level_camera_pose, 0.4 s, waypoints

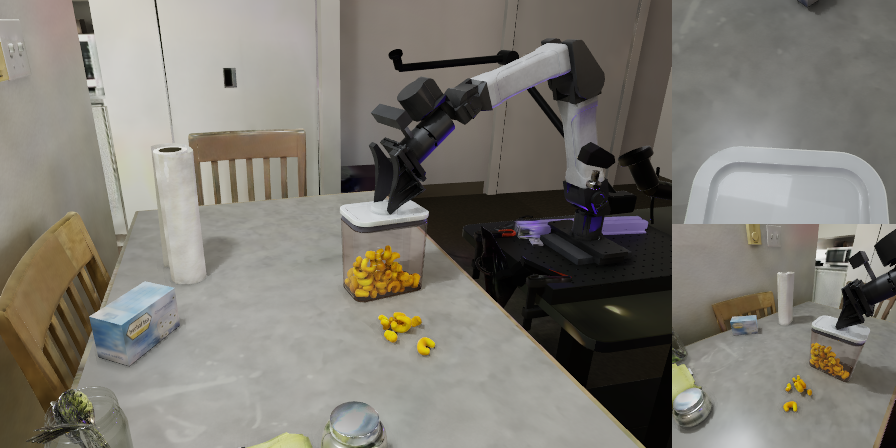R 94 338 936, -71 62 -34, -43 1 90, 46. Camera 519, 0 37 93, 100 1 0
R524584484429562466457501590046

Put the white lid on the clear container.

R525591484431565467458501591057
